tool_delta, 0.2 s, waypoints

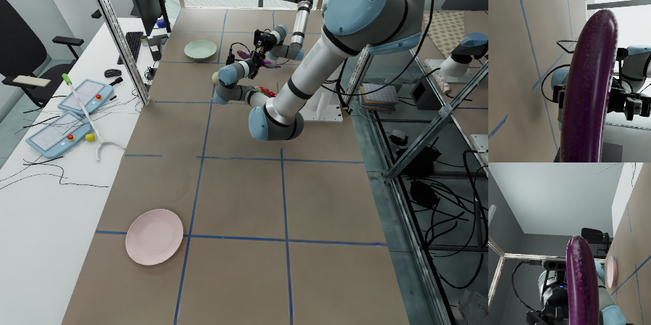R 61 771 1237, -53 -5 -85, -7 100 -2, 76. L 80 771 1160, 51 32 80, 12 -95 30, 32. Camera 1016, 0 83 56, 100 0 0

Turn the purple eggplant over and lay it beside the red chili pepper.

R500501503500500500500 L503502503492500499468
